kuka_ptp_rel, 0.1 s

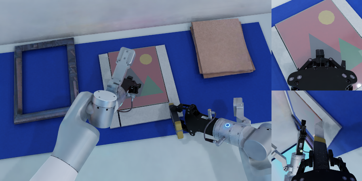R joints 7 11 -3 -98 129 28 -57, 484 -76 74, 55 67 -50, -57 -14 -81, 34. L joints -46 15 51 -65 -48 39 11, 640 50 23, 69 -31 -65, -41 -91 1, 0. Camera 88 77 1013, 46 -4 -89, -8 -100 0

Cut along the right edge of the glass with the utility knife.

R: PTP_REL {A1 0.01, A2 0.06, A3 0.11, A4 -0.50, A5 0.32, A6 -0.21, A7 -0.49}
R: GRIP(0.0)
